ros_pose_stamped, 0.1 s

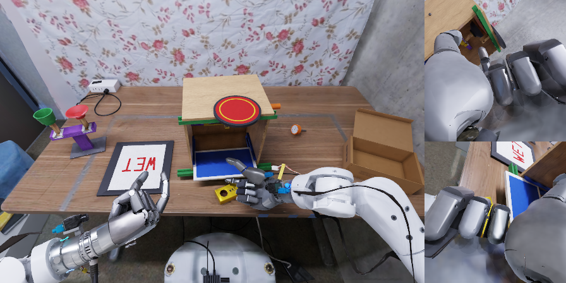R 372 -10 106, 27 96 0, 0 0 100, 90, tips -72 -114 227, -71 -224 228, -20 -142 134, -1 -145 130, 17 -145 120. L 298 172 215, 94 -9 34, -18 -95 25, 35, tips -77 146 216, -78 192 217, -35 150 115, -16 152 116, 7 157 113. Camera 42 28 609, 68 1 -74, 0 -100 -1
right_pose: {position: {x: 0.3722, y: -0.0101, z: 0.1065}, orientation: {x: 0.096, y: 0.701, z: 0.700, w: 0.096}}
right_gripper: {position: 0.0897}
right_thumb: {thumb_x: -0.0718, thumb_y: -0.1136, thumb_z: 0.2274}
right_index: {index_x: -0.0710, index_y: -0.2239, index_z: 0.2275}
right_middle: {middle_x: -0.0205, middle_y: -0.1415, middle_z: 0.1336}
right_ring: {ring_x: -0.0009, ring_y: -0.1451, ring_z: 0.1302}
right_little: {little_x: 0.0173, little_y: -0.1455, little_z: 0.1195}
left_pose: {position: {x: 0.2983, y: 0.1723, z: 0.2155}, orientation: {x: 0.572, y: 0.048, z: 0.806, w: 0.147}}
left_gripper: {position: 0.0348}
left_thumb: {thumb_x: -0.0767, thumb_y: 0.1458, thumb_z: 0.2159}
left_index: {index_x: -0.0782, index_y: 0.1920, index_z: 0.2169}
left_middle: {middle_x: -0.0354, middle_y: 0.1496, middle_z: 0.1150}
left_ring: {ring_x: -0.0156, ring_y: 0.1515, ring_z: 0.1157}
left_little: {little_x: 0.0074, little_y: 0.1571, little_z: 0.1131}

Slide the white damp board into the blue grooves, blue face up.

right_pose: {position: {x: 0.3890, y: -0.0078, z: 0.1077}, orientation: {x: 0.095, y: 0.702, z: 0.700, w: 0.095}}
right_gripper: {position: 0.0919}
right_thumb: {thumb_x: -0.0716, thumb_y: -0.1140, thumb_z: 0.2275}
right_index: {index_x: -0.0708, index_y: -0.2233, index_z: 0.2277}
left_pose: {position: {x: 0.2983, y: 0.1722, z: 0.2156}, orientation: {x: 0.571, y: 0.048, z: 0.806, w: 0.147}}
left_gripper: {position: 0.0337}
left_thumb: {thumb_x: -0.0768, thumb_y: 0.1457, thumb_z: 0.2159}
left_index: {index_x: -0.0784, index_y: 0.1925, index_z: 0.2169}
